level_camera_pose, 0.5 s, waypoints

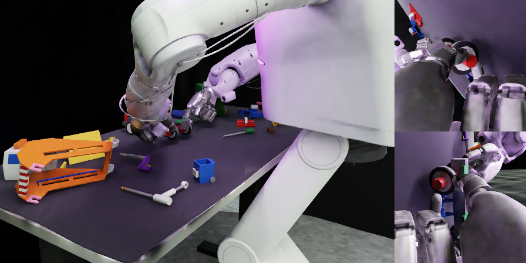R -11 279 1210, -14 31 -94, 50 -80 -34, 27, tips -39 -77 199, -35 -110 197, -18 -75 99, 1 -78 91, 19 -87 80. L -89 302 1096, 58 66 48, -80 35 49, 14, tips -40 85 193, -39 107 194, -17 75 101, 3 76 93, 21 82 84. Camera 338, 0 26 97, 100 0 0
R497570553486531406550420466027t500500500i500500500m500500500r500500500l500500500 L478575524558566548420535549014t500500500i500500500m500500500r500500500l500500500

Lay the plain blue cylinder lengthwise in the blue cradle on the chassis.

R497570553486531406550420466030t500499500i500501500 L477576525556567549419533548000
